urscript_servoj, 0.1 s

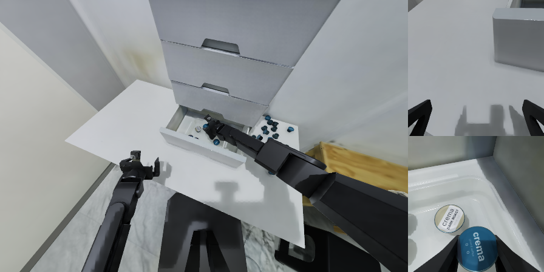R joints -31 15 60 -60 -25 5 14, 623 -7 76, 61 55 -58, 74 -66 15, 35. L joints -30 -8 5 112 1 0 -26, 393 275 141, 84 9 -54, 1 -99 -15, 99. Torso joints 20. Base. Camera 214 24 655, 51 -3 -86, 0 -100 3
servoj([-0.5460, 0.2601, 1.0423, -1.0536, -0.4409, 0.0885, 0.2510]) # right
rq_move(165) # right
servoj([-0.5150, -0.1443, 0.0872, 1.9510, 0.0187, 0.0040, -0.4478]) # left
rq_move(2) # left
set_torso([0.020])
set_base([0.000, 0.000, 0.0000])

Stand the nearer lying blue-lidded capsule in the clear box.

servoj([-0.5460, 0.2440, 1.0473, -1.0047, -0.4362, 0.0907, 0.2226]) # right
rq_move(176) # right
set_base([0.000, 0.000, -0.0006])
